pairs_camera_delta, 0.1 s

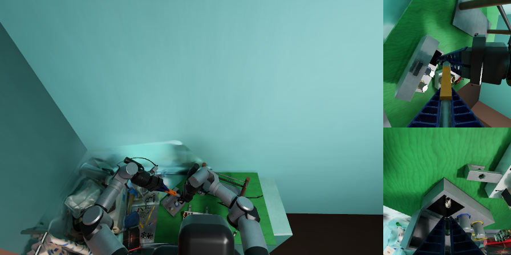R -63 454 1162, -34 68 65, 5 71 -70, 9. L -145 379 1091, 72 50 49, 70 -49 -52, 14. Camera 1267, -2 -71 -71

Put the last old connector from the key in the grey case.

R: position x=+1 y=+4 z=+6 rotation rx=+0.0 ry=+0.7 rz=-0.9 grip=-9 | L: position x=+0 y=+0 z=+0 rotation rx=+0.0 ry=-0.1 rz=+0.0 grip=-14
